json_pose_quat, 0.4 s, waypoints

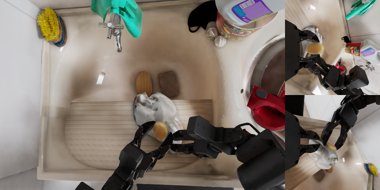R 230 35 17, -8 75 -66, 92 -19 -33, 18. L 267 73 56, 64 -46 -62, -54 -84 8, 54. Camera 299 -1 850, 10 17 -98, 2 -99 -16
{"right": {"position": [0.230, 0.035, 0.017], "rotation": [0.362, -0.747, -0.522, -0.198], "gripper": 0.018}, "left": {"position": [0.267, 0.073, 0.056], "rotation": [0.155, 0.868, -0.236, 0.408], "gripper": 0.054}}

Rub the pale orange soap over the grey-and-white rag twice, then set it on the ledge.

{"right": {"position": [0.223, 0.024, 0.008], "rotation": [0.361, -0.749, -0.522, -0.193], "gripper": 0.019}, "left": {"gripper": 0.013}}
